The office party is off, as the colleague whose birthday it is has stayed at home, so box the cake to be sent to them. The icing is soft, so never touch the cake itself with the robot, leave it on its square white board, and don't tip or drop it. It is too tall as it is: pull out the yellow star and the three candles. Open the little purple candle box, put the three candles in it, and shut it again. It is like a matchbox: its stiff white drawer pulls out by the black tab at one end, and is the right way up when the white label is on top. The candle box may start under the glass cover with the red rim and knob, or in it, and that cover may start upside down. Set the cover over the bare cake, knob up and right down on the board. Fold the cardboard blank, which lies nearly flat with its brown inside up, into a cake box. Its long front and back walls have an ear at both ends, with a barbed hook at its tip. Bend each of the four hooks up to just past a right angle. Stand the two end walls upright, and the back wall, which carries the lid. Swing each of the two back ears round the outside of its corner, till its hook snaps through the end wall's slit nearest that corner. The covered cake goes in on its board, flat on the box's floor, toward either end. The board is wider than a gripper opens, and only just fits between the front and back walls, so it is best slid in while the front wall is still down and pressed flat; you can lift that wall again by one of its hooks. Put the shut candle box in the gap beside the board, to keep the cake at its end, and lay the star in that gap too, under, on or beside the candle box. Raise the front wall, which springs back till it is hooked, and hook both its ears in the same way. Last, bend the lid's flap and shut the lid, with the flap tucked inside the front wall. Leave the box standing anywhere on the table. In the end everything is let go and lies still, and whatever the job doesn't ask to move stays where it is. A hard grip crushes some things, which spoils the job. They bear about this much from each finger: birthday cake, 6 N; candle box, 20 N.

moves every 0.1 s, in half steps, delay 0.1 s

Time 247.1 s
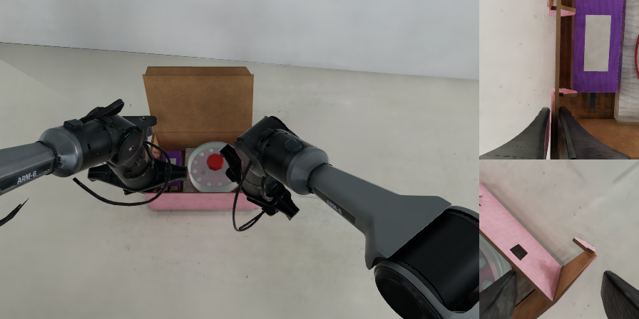C559 R506666329502599515571509430061 L456664332501599515600500499005

R494512505497472492489
R495510509497460492485
R493504513497456492490
R495502513499454492489
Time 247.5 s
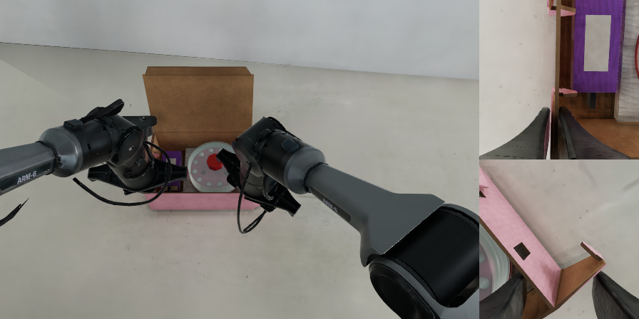C559 R506668330502599514581507441045 L456664332501599515600500499005

R497500512499456492493
R499500512499456492490
R499500512499456492493
R499502510497454492491
